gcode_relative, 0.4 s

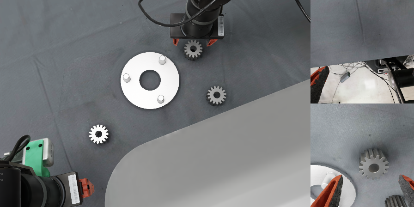R 388 -132 64, -2 1 -100, -43 -90 0, 65. L 189 224 172, -10 -3 -100, -18 -98 4, 99. Camera 175 51 770, 17 -7 -98, -40 -92 0

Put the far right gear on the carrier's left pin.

T1 G91 G1 X2.0 Y-3.4 Z-27.9 A-0.4 B-1.3 C3.2 S64.3
